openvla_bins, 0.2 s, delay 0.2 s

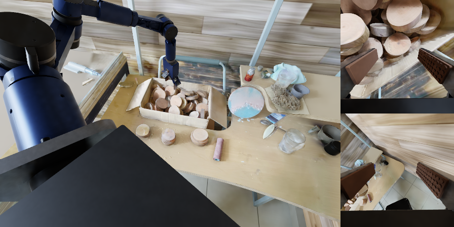R 622 256 101, 52 -2 85, 39 89 -22, 75. L 5 -171 953, 1 50 86, -60 -68 41, 74. Base. Head 42 50. Camera 720, 0 -64 -77

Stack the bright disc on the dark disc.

128 128 128 128 128 128 255 127 129 129 128 128 128 254 128 128 128 128 128
